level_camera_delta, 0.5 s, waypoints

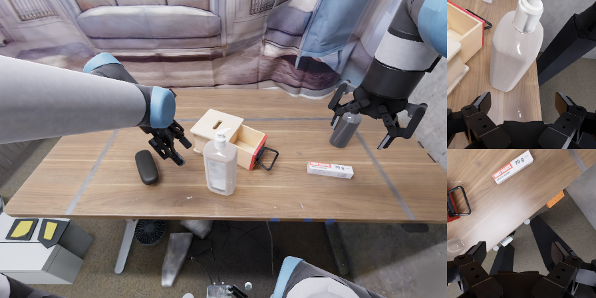R 278 300 326, 0 100 -2, 73 -1 -68, 85. L -111 433 399, 60 76 -25, -6 -28 -96, 85. Camera 601, -1 72 69, 100 1 0

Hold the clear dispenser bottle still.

R500500500 L515548524525519455500
